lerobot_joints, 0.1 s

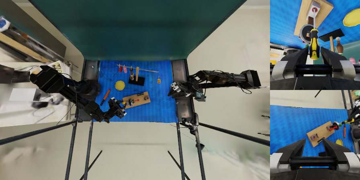R joints -2 -51 47 35 62 -97, -92 -252 270, -48 54 -69, 20 83 52, 44. L joints -39 2 16 38 69 87, -145 95 196, 38 -45 -81, 76 65 -1, 28. Camera -158 7 802, 20 0 -98, 1 -100 0
{"right_j1.pos": -1.9, "right_j2.pos": -51.5, "right_j3.pos": 47.5, "right_j4.pos": 34.9, "right_j5.pos": 61.6, "right_j6.pos": -97.4, "right_grip.pos": 71, "left_j1.pos": -39.2, "left_j2.pos": 1.8, "left_j3.pos": 16.3, "left_j4.pos": 37.9, "left_j5.pos": 69.1, "left_j6.pos": 86.7, "left_grip.pos": 44}

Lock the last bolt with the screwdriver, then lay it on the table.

{"right_j1.pos": -1.9, "right_j2.pos": -51.5, "right_j3.pos": 47.5, "right_j4.pos": 34.9, "right_j5.pos": 61.6, "right_j6.pos": -97.4, "right_grip.pos": 73, "left_j1.pos": -38.5, "left_j2.pos": -1.7, "left_j3.pos": 21.3, "left_j4.pos": 37.9, "left_j5.pos": 61.9, "left_j6.pos": 95.2, "left_grip.pos": 22}
